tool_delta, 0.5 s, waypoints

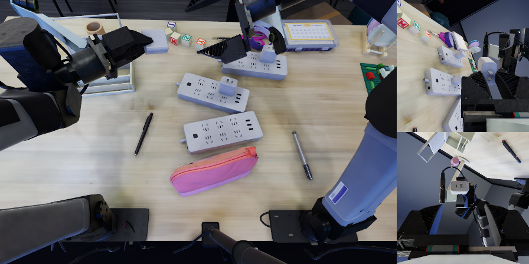R 7 293 366, -89 44 -8, 30 46 -84, 88. L -110 312 353, 78 7 62, 34 -88 -34, 28. Camera 522, 2 91 40, 100 -3 0

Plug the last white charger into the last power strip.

R469490490505489495499 L505542510481507504485
